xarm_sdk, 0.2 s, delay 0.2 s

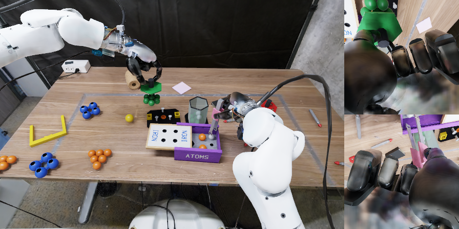R 457 -128 184, 35 38 -85, -76 65 -2, 22, tips -20 -144 239, -19 -177 240, -3 -138 146, 20 -138 142, 36 -148 131. L 562 109 235, -11 -13 -99, 77 -63 0, 17, tips -27 154 226, -29 180 227, -6 148 137, 11 154 131, 27 162 117. Camera 30 23 631, 68 1 -73, 1 -100 -1
right.set_servo_cartesian([457.3, -128.1, 184.4, -178.6, 31.4, -129.9])
right.set_gripper_position(197)
right.move_thumb(-20.2, -144.1, 239.3)
right.move_index(-19.3, -177.0, 240.0)
right.move_middle(-3.1, -138.4, 145.9)
right.move_ring(20.1, -137.6, 141.8)
right.move_little(36.1, -147.8, 130.5)
left.set_servo_cartesian([562.5, 108.8, 235.0, -179.9, 9.6, 50.7])
left.set_gripper_position(150)
left.move_thumb(-26.8, 153.8, 226.2)
left.move_index(-29.0, 179.8, 227.4)
left.move_middle(-6.0, 148.2, 136.8)
left.move_ring(10.7, 154.4, 130.6)
left.move_little(27.2, 162.1, 117.4)

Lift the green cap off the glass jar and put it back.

right.set_servo_cartesian([456.9, -128.1, 171.3, -178.7, 31.2, -130.0])
right.set_gripper_position(215)
right.move_thumb(-20.1, -144.3, 239.2)
right.move_index(-19.3, -177.1, 240.0)
left.set_servo_cartesian([562.3, 108.8, 234.9, -179.9, 9.5, 50.6])
left.set_gripper_position(21)
left.move_thumb(-27.0, 153.2, 226.6)
left.move_index(-28.8, 179.2, 227.2)
left.move_ring(10.7, 154.4, 130.5)
